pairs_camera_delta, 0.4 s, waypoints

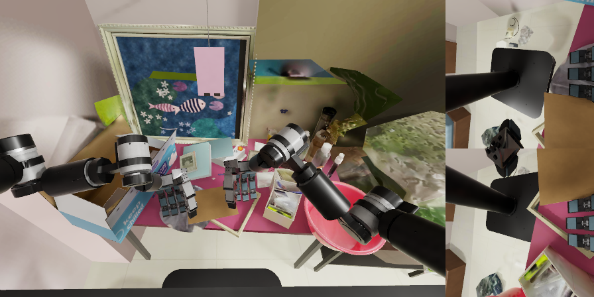R 59 192 760, 2 99 -17, -52 -13 -84, 114, tips -112 -40 144, -160 -172 129, -135 -195 131, -109 -213 123. L -133 222 721, 33 93 -13, -63 32 71, 114, tips -112 42 144, -161 174 129, -135 195 129, -109 215 121. Base. Camera 842, 0 -68 -74

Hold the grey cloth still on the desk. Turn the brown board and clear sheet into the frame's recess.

R: position x=+10 y=-11 z=+14 rotation rx=+0.2 ry=-4.8 rz=-5.2 thumb thumb_x=+0 thumb_y=+0 thumb_z=+0 index index_x=+0 index_y=+0 index_z=+0 middle middle_x=+0 middle_y=-1 middle_z=+0 ring ring_x=+0 ring_y=+0 ring_z=+0 | L: position x=+18 y=+8 z=-2 rotation rx=-0.1 ry=-4.8 rz=-5.6 thumb thumb_x=+1 thumb_y=-1 thumb_z=+0 index index_x=-1 index_y=+1 index_z=+0 middle middle_x=-1 middle_y=+1 middle_z=+1 ring ring_x=+0 ring_y=+0 ring_z=+0 | base forward=+0 left=+0 turn_left=+0.0
